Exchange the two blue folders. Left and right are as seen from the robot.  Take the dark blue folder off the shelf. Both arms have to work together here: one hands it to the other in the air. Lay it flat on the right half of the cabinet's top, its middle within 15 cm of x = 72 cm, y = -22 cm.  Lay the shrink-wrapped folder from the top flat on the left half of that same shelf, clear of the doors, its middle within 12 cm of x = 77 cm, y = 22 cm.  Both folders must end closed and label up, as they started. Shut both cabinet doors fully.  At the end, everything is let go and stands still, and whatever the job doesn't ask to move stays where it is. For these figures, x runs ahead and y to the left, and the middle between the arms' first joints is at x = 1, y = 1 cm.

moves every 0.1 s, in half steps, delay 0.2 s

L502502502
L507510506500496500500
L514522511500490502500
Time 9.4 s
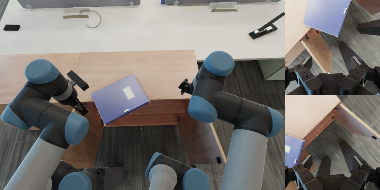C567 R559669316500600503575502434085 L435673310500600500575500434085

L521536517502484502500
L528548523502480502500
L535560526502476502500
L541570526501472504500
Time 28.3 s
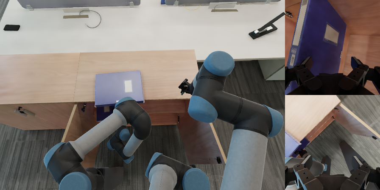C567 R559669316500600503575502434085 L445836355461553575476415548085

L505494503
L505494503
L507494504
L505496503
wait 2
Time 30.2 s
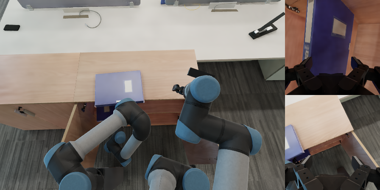C567 R556671326511591540595502469085 L449840349478561576482421559085

R488502526525466481500 L503536488504514501500
R488502526525466481500 L502536490506512501500
R488502528525466479500 L502536492506514501500
R486504528525468479500 L501536494506512501500
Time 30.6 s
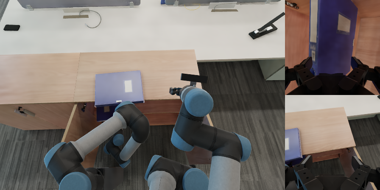C567 R554672331511582556599494489085 L450845348485559579487419558085

R488504526524468477500 L499534496504514501500
R488504526524468477500 L498534498504514499500
R488504528522468474500 L496532499506514499500
R488506528522468474500 L494532499507514497500
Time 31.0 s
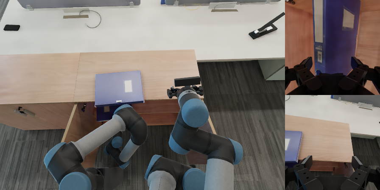C567 R552672335509571570598480508085 L451850348491556582492417556085

R488506528520470474500 L490528500508514500500
R488506528522470474500 L489526502510514500500
R485506530521472472500 L487522503514512501500
R486506528521472472500 L485518505516510500500
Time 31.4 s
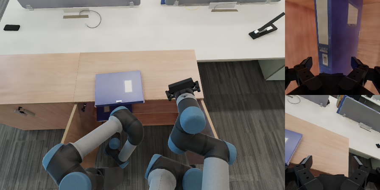C567 R550672341505559580590463522085 L451854349500552586496414551085

R486506528521472470500 L481512502521508498500
R486506528523472470500 L479510502525506499500
R486508528523474470500 L478506497524504501500
R486506526521474470500 L478506497524504503500
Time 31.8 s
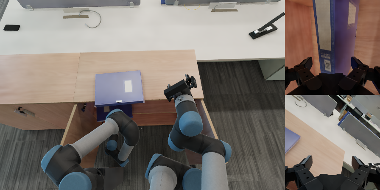C567 R547673345501549587579446530085 L449856350504542591497409542085

R486506526521476468500 L479504495524502503500
R486506526523476468500 L477504493524500501500
R486508526523478468500 L475502490524496501500
R487506524523478470500 L475502490522496503500
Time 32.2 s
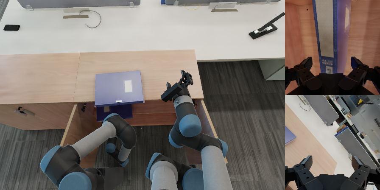C567 R544674351494534594559425531085 L446856350506525597499403525085

R493504515515486481500 L481504492514498503500
R493504513516486483500 L483504492512498503500
R493504513516486481500 L483502492512498501500
R491506514517486479500 L483502492514496501500
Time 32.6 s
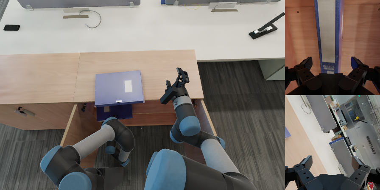C567 R543674354488525596545415528085 L443856350504515599499401515085

R493504513515488481500 L485502493510498502500
R493502511514488483500 L487502495510498502500
R493502513516488481500 L487502495508498502500
R494502509513492487500 L489502495506498501500
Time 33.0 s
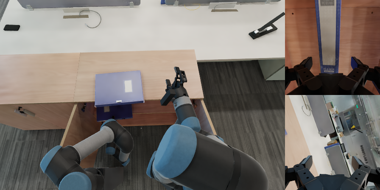C567 R541675356482517597530407522085 L441855349502506600500400506085

R496502509511492486500 L489502495504498501500
R496502507511492488500 L490502498504500501500
R496500509511492486500 L490502498504500501500
R496502509511494488500 L490502498504500501500
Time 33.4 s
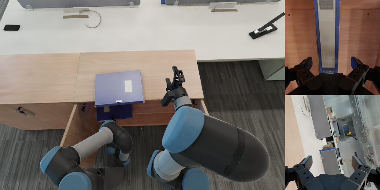C567 R540676358477511597521403516085 L440855350501502600500400502085

R496500509509494488500 L490502498
R497502505506494491500 L493504496
R497500505506496493500 L493504496502500500500
R499500506508496493500 L494504499
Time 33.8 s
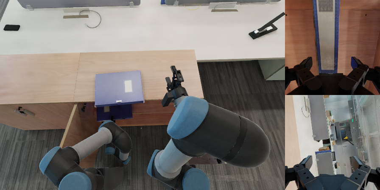C567 R539676359474507596513402511085 L439854350501500600500400500085

R499500506508496492500 L494504501
R499502504508494492500 L494504501
R497502505506496491500 L494502501
R499502506506496493500 L496502501
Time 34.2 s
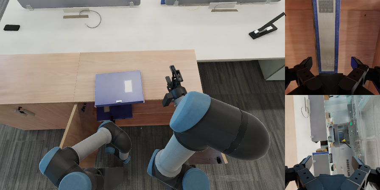C567 R538676360472505596509401507085 L439855351502499600500400499085

R497500505506496493500
R499500504505496495500 L498502502
R497500503506496493500 L497502503
R499500504506498493500 L497502505
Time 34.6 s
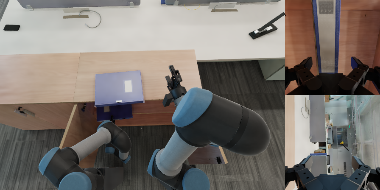C567 R538676360470503595505400505085 L438855351502499600500400499085

R499502504506496493500 L499502506
R499502506505498495500 L499502506
R499502504
hold
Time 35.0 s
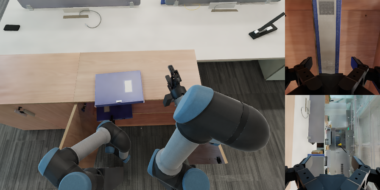C567 R537676361468501595501400501085 L438855352502500600500400500085

hold
hold
L500500500500498500460
L500500500500498500460
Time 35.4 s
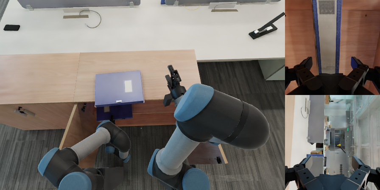C567 R537677361467500595500400500085 L438855352501499600500400499085

L500500500500500500460
L500500500500500500460
L500500498500500500460
L500500498500500500460
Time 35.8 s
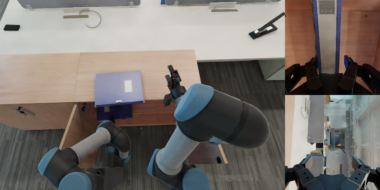C567 R537677361467500595500400500085 L438855352501499600500400499050

L500500500500500500467
L500500500500500500466
L498500500500500500466
hold
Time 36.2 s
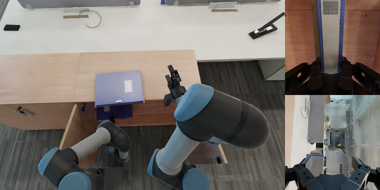C567 R537677361467500595500400500085 L438855352501499600500400499034

hold
hold
hold
hold
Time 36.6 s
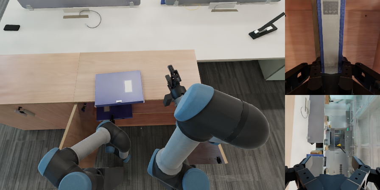C567 R537677361467500595500400500085 L438855352501499600500400499034

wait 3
L514478493502504500490
L527454488504506501490
L565432473503522503490
L593428467502534502490
L613424460497546505490
L613424460497546505490
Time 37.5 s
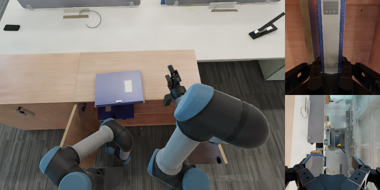C567 R537677361467500595500400500085 L447845348513498599501400498034

L612424457496546507490
L612424457497546505490
L610422455494546507490
L609422452494546507490
